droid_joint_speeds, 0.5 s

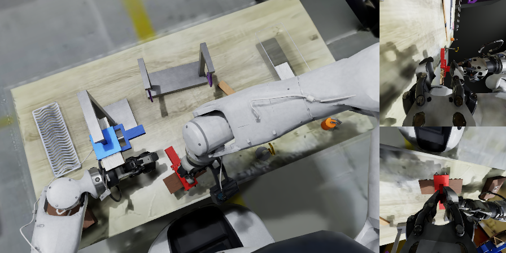R joints 24 -63 -41 -108 -113 -35 -29, 291 -48 115, -19 26 -95, -15 95 29, 6. L joints 65 -63 -56 -77 -16 -9 -63, 379 32 92, 5 -95 -30, -5 -30 95, 38. Camera 219 -15 908, 24 -11 -96, -40 -91 0

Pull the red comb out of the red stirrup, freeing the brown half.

[0.04, -0.02, -0.04, 0.01, -0.11, 0.07, -0.09, 1.00, -0.02, -0.05, 0.03, 0.03, 0.04, -0.01, 0.02, 0.67]
